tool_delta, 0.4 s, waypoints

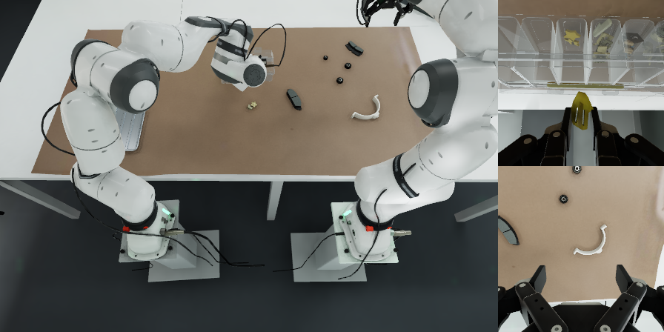R 418 650 819, 6 100 -6, 100 -6 -4, 87. L -18 876 905, -7 60 80, -100 0 -8, 22. Camera 987, -2 90 43, 100 2 0

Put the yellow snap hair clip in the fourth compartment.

L511487524503497501478
